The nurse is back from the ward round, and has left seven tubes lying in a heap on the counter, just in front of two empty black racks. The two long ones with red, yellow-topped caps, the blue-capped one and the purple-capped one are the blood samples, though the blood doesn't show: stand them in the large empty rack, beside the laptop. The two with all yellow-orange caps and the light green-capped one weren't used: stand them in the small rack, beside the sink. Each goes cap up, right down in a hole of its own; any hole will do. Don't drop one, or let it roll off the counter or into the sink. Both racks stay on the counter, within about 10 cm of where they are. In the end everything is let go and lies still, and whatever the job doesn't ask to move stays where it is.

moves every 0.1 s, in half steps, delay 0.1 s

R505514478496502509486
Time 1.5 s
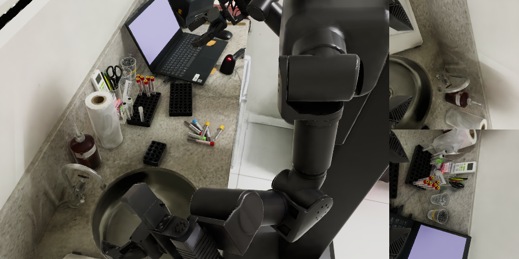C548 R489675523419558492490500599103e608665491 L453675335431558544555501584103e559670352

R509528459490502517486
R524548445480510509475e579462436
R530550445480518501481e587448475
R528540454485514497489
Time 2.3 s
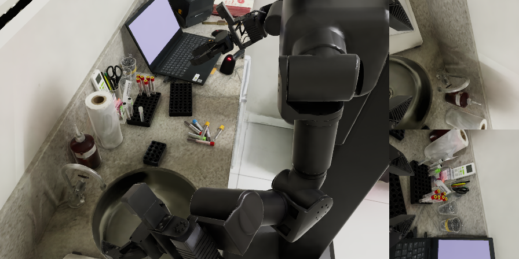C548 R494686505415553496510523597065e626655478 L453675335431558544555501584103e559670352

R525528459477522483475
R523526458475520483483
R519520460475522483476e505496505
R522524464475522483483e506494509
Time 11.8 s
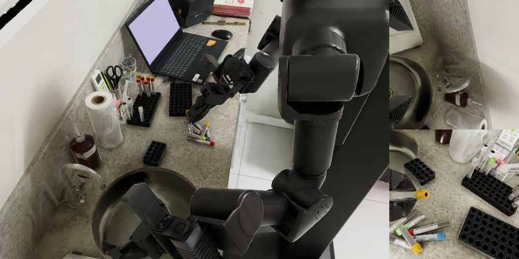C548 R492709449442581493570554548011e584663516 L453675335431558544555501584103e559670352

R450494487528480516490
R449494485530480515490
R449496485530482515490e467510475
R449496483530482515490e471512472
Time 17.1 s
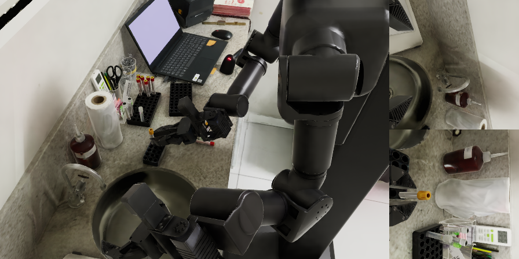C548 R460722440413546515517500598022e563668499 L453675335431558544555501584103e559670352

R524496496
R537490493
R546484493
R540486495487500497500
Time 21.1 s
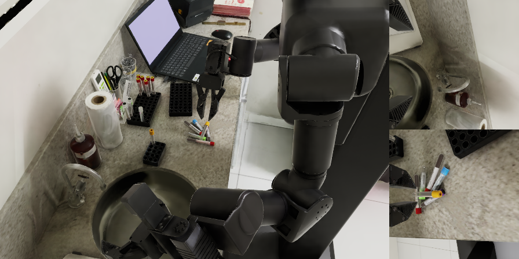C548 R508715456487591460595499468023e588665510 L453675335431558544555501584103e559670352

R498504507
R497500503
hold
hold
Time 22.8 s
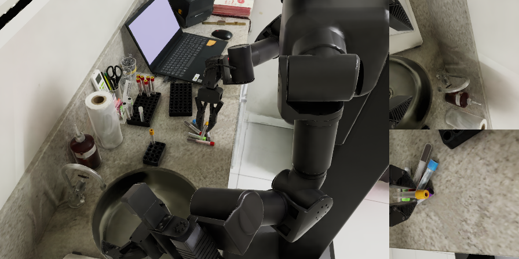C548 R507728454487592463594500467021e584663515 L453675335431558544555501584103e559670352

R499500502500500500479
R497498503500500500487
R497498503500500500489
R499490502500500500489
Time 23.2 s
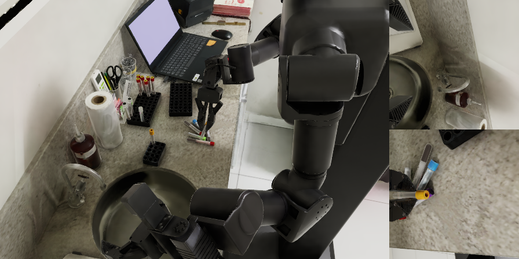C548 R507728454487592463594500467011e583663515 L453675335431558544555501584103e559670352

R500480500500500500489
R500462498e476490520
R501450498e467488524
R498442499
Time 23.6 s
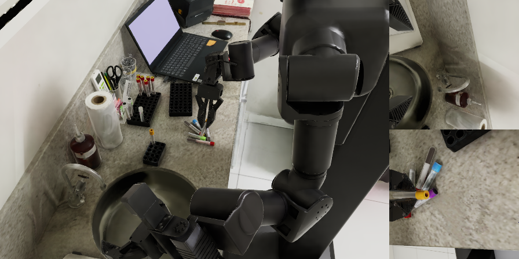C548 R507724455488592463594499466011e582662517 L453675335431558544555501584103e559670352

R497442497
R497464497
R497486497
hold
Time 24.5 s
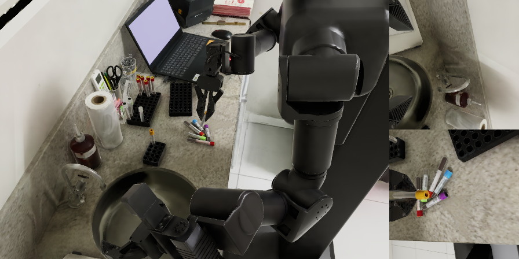C548 R506714455485593465595504470011e575660521 L453675335431558544555501584103e559670352

R488496493516474525490
R489496490516474523490
R487496489516474523490
R485496489516474523490e478484520
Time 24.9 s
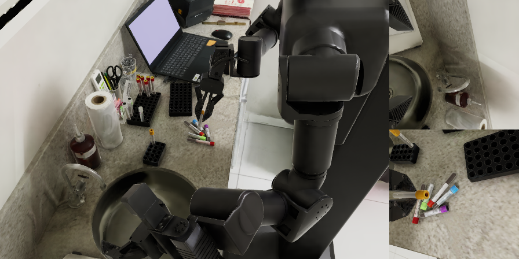C548 R503712453474592472596524488011e574658524 L453675335431558544555501584103e559670352

R487496489515472521490e478484518
R483494490518472522490
R481494488518474522490
R483498488519474520490
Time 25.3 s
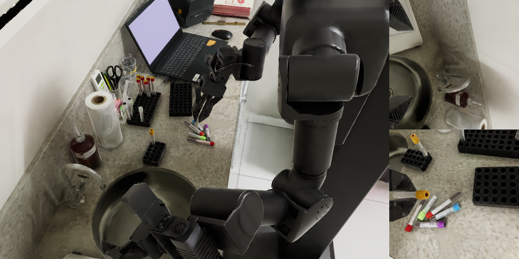C548 R500711451465590476592538507011e571656527 L453675335431558544555501584103e559670352

R481498488520474522490
R480500486519474520490
R480500486519474520490
R476496485521474520490
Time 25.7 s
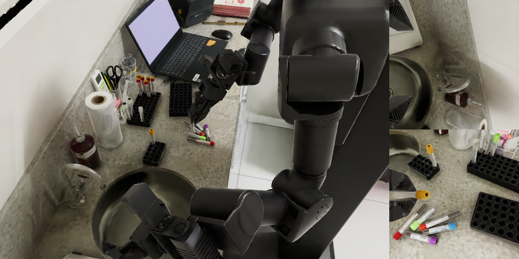C548 R496710449455587481582549530011e568655527 L453675335431558544555501584103e559670352

R477498483521474520490
R475496481521474520490
R473498482521474520490
R471496480523476519490
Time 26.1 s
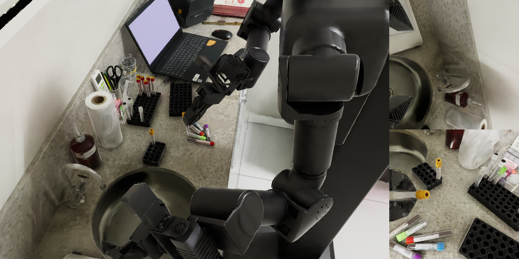C548 R491709446445582484566554551011e564654527 L453675335431558544555501584103e559670352

R470496478523476519490
R469498474523476519490e481508482
R465498475525478519490e481508480
R463498476525480519490
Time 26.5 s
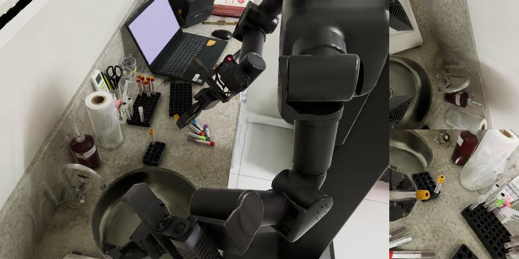C548 R484708441435575487546552573011e559654525 L453675335431558544555501584103e559670352

R461498474525480521490
R461500472527482518490
R460502469527482518490
R455500466527482520490
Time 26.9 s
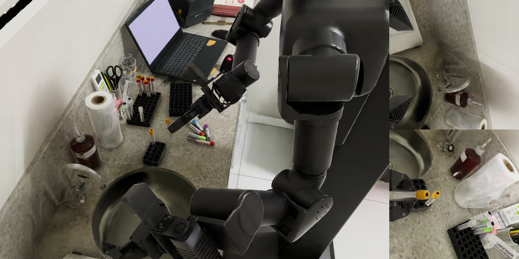C548 R476707435427567491528542586011e553656520 L453675335431558544555501584103e559670352

R453504468529482520490e476512460
R451504466529484520490e479514456
R451508468527488520490
R470506478517492512490
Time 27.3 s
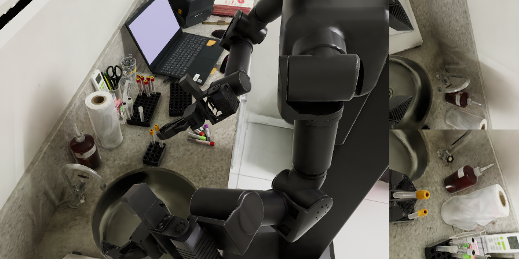C548 R468707430419559494513528595011e548657513 L453675335431558544555501584103e559670352

R475508481514494509490
R471510480517492510490
R472510478516492508490
R478508487514494507490
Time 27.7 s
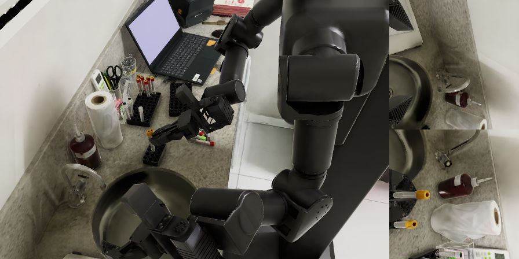C548 R461709425414551497505515599011e544658507 L453675335431558544555501584103e559670352

R483506490512496505490e502508481
R486508491511496504490e504510483
R490510492506498501490
R490508494507498502490
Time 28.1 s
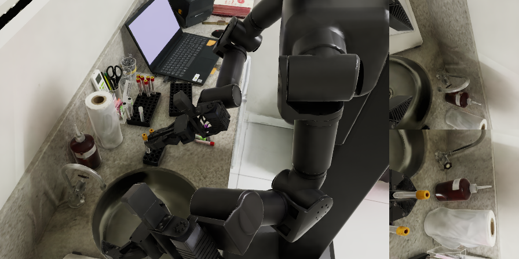C548 R457710423412548498502507600011e542659503 L453675335431558544555501584103e559670352

R488506495507498502490
R490508492507498502490
R490506492507496502490
R494506493506496501490
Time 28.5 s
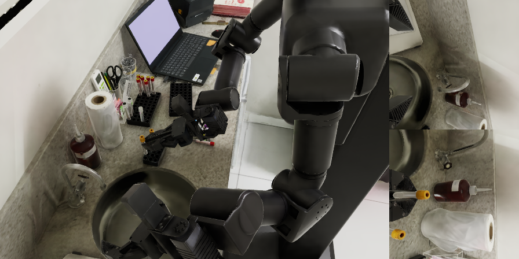C548 R455711422411546499501502600011e541659501 L453675335431558544555501584103e559670352

R496502499
Re507506496
Re507506496
hold
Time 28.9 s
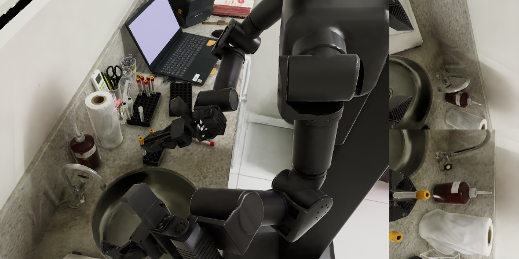C548 R455711422411546499499500600011e541659500 L453675335431558544555501584103e559670352

hold
hold
hold
R500504498
R500510500
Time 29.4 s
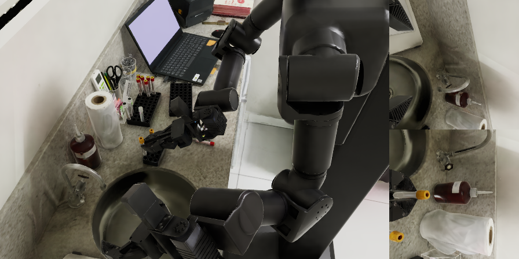C548 R455712422411546499499500600011e542659500 L453675335431558544555501584103e559670352

R500514500
R500514500
R500514498
R502514500
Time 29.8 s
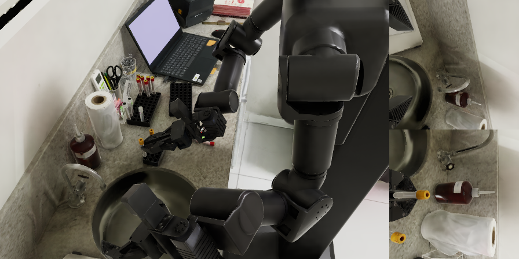C548 R454714422411546499499500600011e542660499 L453675335431558544555501584103e559670352

R502514500
R502514500
R502514500
R502514500
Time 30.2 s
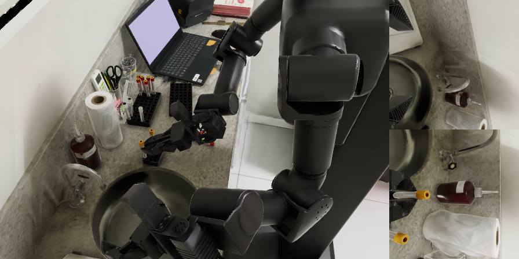C548 R454715422411546499499500600011e542660499 L453675335431558544555501584103e559670352

R501514498e512510491
R501514498e514510490
R502518501
R500516502
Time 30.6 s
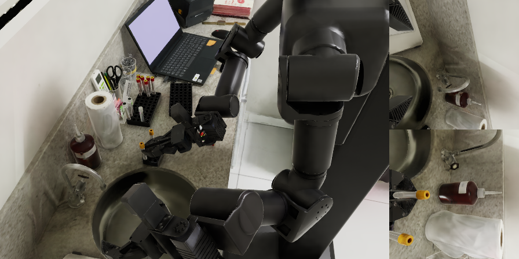C548 R455718422411546499499500600011e544661497 L453675335431558544555501584103e559670352

R500514500
R500512500
R500514500
R500510500
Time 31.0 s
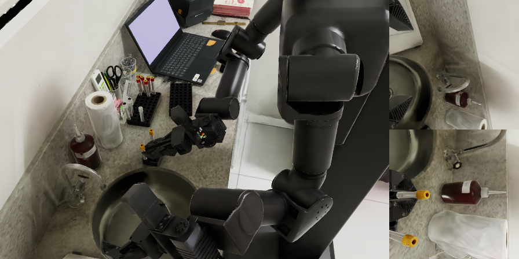C548 R454721422411546499499500600011e545662496 L453675335431558544555501584103e559670352

R502504500
hold
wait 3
R502502500500500500514
R502502500500500500513
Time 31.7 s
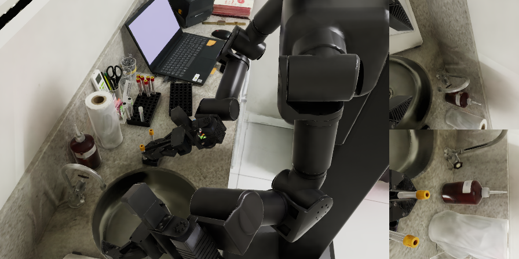C548 R454721422411546499499500600011e545662496 L453675335431558544555501584103e559670352

R502502500500502500511
R500500500
R512498499
R523496503
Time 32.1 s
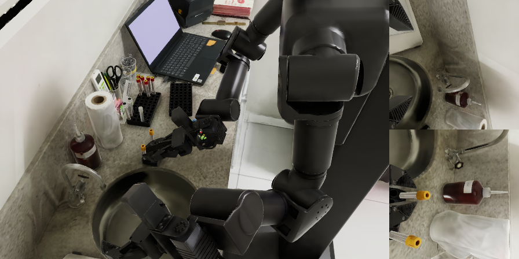C548 R455721422411546500500500600022e546662496 L453675335431558544555501584103e559670352

R539492499
R545486500
R534488498497486505500
R520492499494474510500
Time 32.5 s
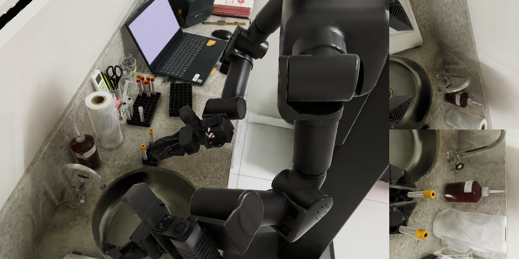C548 R462719421411545498498501600023e548663499 L453675335431558544555501584103e559670352

R513494511493470514500
R513490509494468516500e526488558
R517494510495466514500e528486555
R520494514493468514500
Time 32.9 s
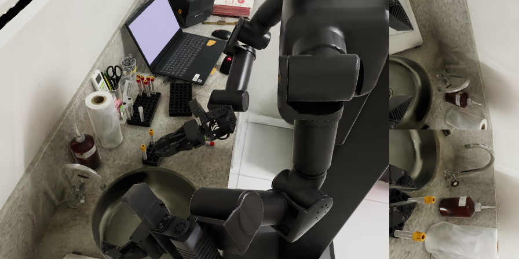C548 R465717421410536475475505597023e552660510 L453675335431558544555501584103e559670352

R520492516495468515500
R523496517497466515500
R521492520500466516500
R522492524502466518500
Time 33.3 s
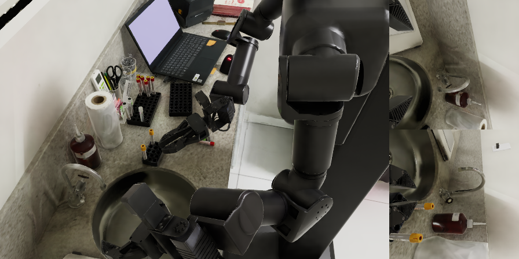C548 R470715422416524451451505587023e555657519 L453675335431558544555501584103e559670352

R527490526505468519496
R530490530509472520500
R534492531514474523495e517484527
R535490533517476527500e518486524
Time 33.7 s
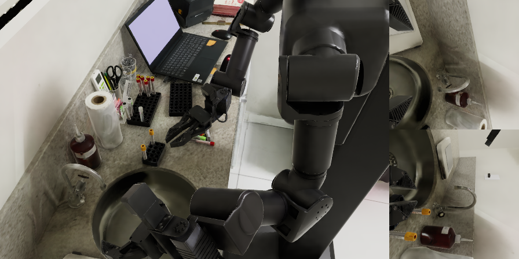C548 R477712426427515433432492573020e556653526 L453675335431558544555501584103e559670352

R531492536517482527500
R531494534519484528500
R526494531519484528500
R523496529521484526500
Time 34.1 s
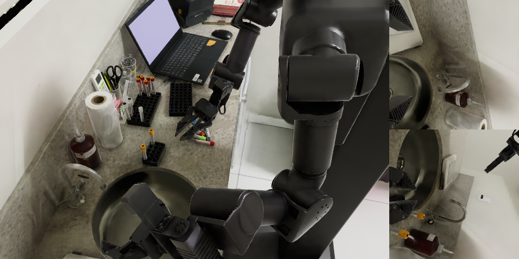C548 R484710432436510424426469559018e558649530 L453675335431558544555501584103e559670352

R523496527523482525500
R523496525523482525500
R518498522524480523500
R517498519525480519500
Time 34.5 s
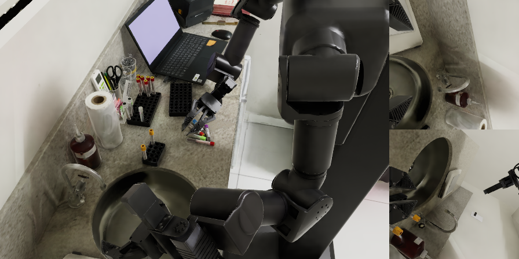C548 R490710437445512417426447542018e558644535 L453675335431558544555501584103e559670352

R514498517527478516500
R514498515528478516500
R509498512530478513500e506470525
R509498510529478511500e508470523
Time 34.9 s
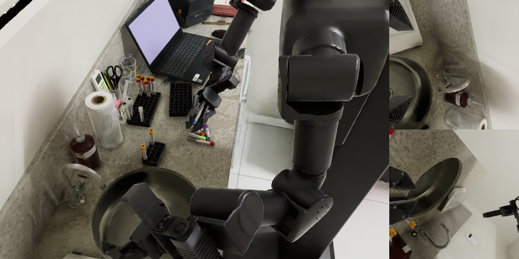C548 R494711439455522413428434521018e558638540 L453675335431558544555501584103e559670352

R504496509529480510500
R504496509531480509500
R503494505531480509500
R503498505530480507500
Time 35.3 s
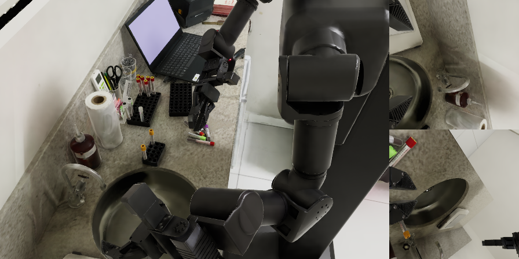C548 R497712442469542415431428490018e559632544 L453675335431558544555501584103e559670352

R505498503530480507500
R503498503532480507500
R502498501532482507500
R500498500532482507500
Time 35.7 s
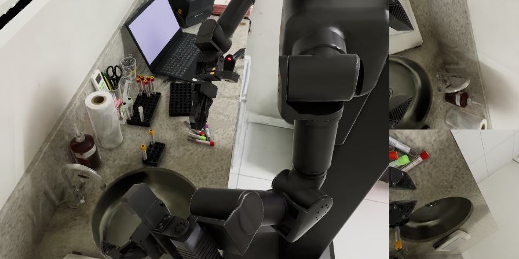C548 R499714443479561423437432463018e557627546 L453675335431558544555501584103e559670352

R504498499534482504500
R501496496532482507500
R502496493532482507500e479506491
R503500495534482506500e476510485
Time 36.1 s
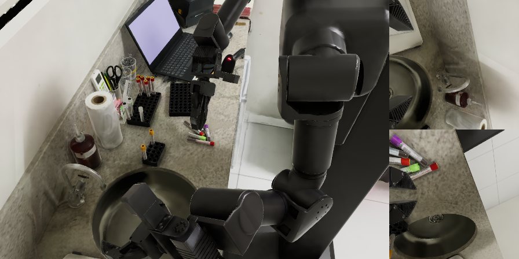C548 R500715444486578440445443439018e553626545 L453675335431558544555501584103e559670352

R500498492530484507500
R502498491532484507500
R502500493534484506500
R502498489532484507500
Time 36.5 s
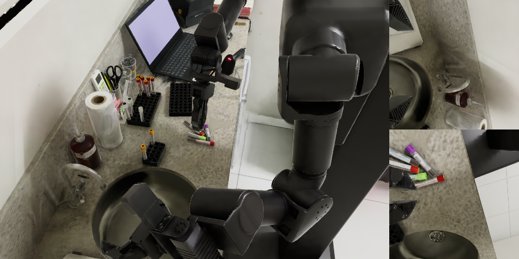C548 R501716445488591460455459421018e547628542 L453675335431558544555501584103e559670352

R502500491532484507500
R502500491534484506500
R502502491534486506500
R502502491532486507500
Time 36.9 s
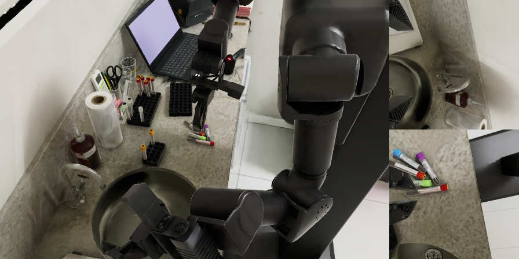C548 R501717446488597481464478410018e538630535 L453675335431558544555501584103e559670352

R502502493530486507500
R499502496530488507500
R499506494517492504500e479514466
R498510492
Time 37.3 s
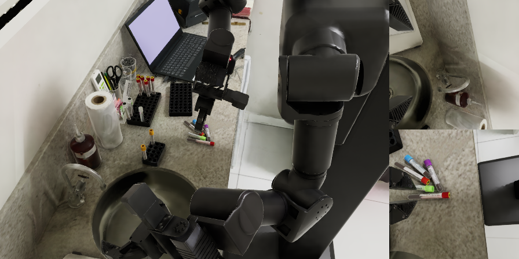C548 R501718445483599504473499404018e529632525 L453675335431558544555501584103e559670352

R500514500
R500514498
R501512498
R501506498
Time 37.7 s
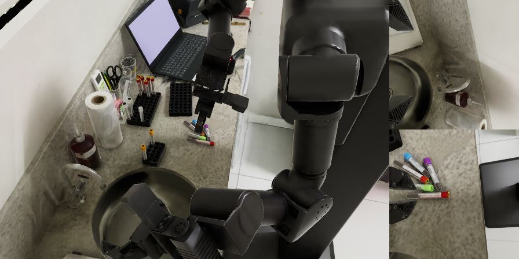C548 R501720445483598505474500404018e529634523 L453675335431558544555501584103e559670352

hold
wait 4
R500512498
R499524494500498498500
R499534496500496498500
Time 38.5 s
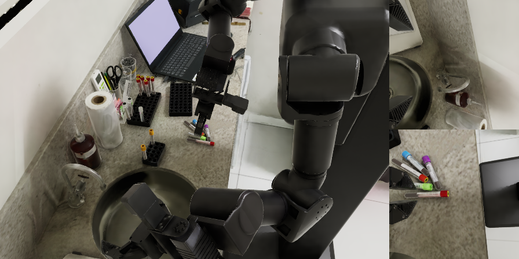C548 R501721444483598505474500403018e529634523 L453675335431558544555501584103e559670352

R500538498
R500536500
R498532500
R497526503
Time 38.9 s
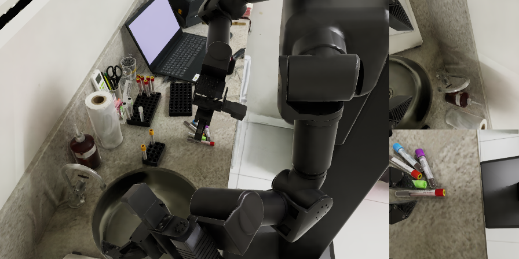C548 R501728444483599504476500403018e529636521 L453675335431558544555501584103e559670352

R499520502
R500514500
R500508500
R500504500
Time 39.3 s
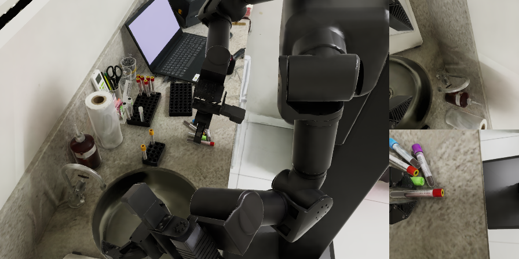C548 R500732444483599504476500403018e529638520 L453675335431558544555501584103e559670352

R500502500
R500502500500498500482
R500500500500498500482
R498498500500500500488
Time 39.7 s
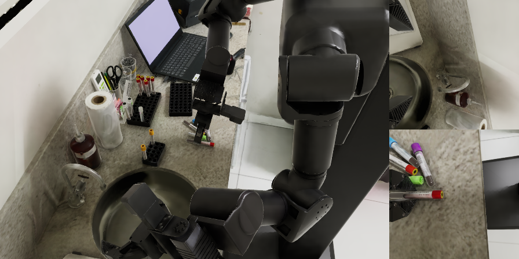C548 R500733444484599504476500403012e529638520 L453675335431558544555501584103e559670352

R499498502500500500489
R499490502500500500489
R499480502
R500460498
